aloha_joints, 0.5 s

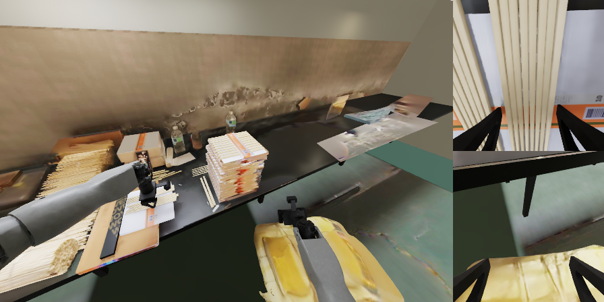R joints 5 -8 1 98 -1 -41 -1, 603 -274 -23, 80 -7 -60, 1 -99 12, 89. L joints 61 63 -78 -81 1 37 70, 600 441 65, 0 0 -100, -94 -35 0, 62. Torso joints -345. Base. Camera 151 61 703, 81 0 -58, 0 -100 0
[1.060, 1.095, -1.362, -1.416, 0.015, 0.649, 1.221, 0.69, 0.088, -0.133, 0.010, 1.714, -0.013, -0.707, -0.016, 0.99, -0.345, 0.000, 0.000, 0.000]

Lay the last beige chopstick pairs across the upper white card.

[1.091, 1.103, -1.366, -1.435, -0.001, 0.631, 1.273, 0.71, 0.088, -0.133, 0.010, 1.714, -0.013, -0.707, -0.016, 0.99, -0.345, 0.000, 0.000, 0.001]
